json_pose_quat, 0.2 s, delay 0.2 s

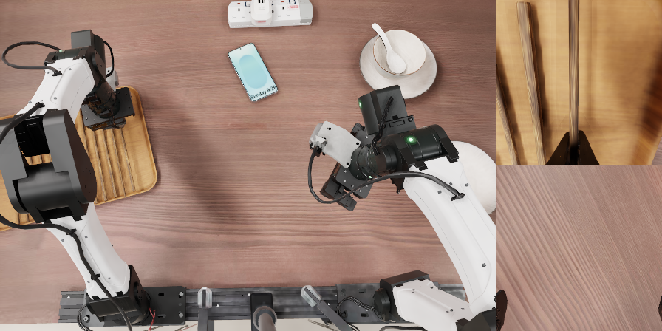R 241 -145 132, 16 29 -94, 87 -50 0, 96. L 391 312 20, -2 0 -100, 28 -96 0, 4. Camera 16 18 889, 30 1 -95, -1 -100 -1
{"right": {"position": [0.241, -0.145, 0.132], "rotation": [0.087, -0.854, -0.492, -0.145], "gripper": 0.096}, "left": {"position": [0.391, 0.312, 0.020], "rotation": [0.001, 0.990, 0.139, -0.008], "gripper": 0.004}}

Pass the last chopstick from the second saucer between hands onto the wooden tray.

{"right": {"gripper": 0.097}, "left": {"position": [0.387, 0.313, 0.018], "rotation": [0.005, 0.991, 0.137, -0.013], "gripper": 0.000}}
